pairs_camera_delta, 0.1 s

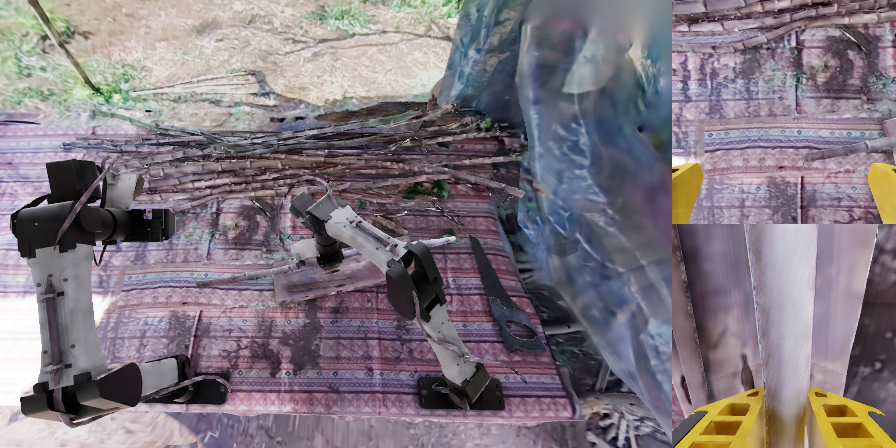R -21 98 992, 1 52 86, -25 -83 50, 18. L -399 -1 746, 0 -1 100, 100 0 0, 94. Camera 957, 1 -51 -86

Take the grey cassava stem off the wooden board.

R: position x=+0 y=-1 z=-3 rotation rx=+0.4 ry=-0.3 rz=+0.2 grip=-9 | L: position x=+0 y=+0 z=+0
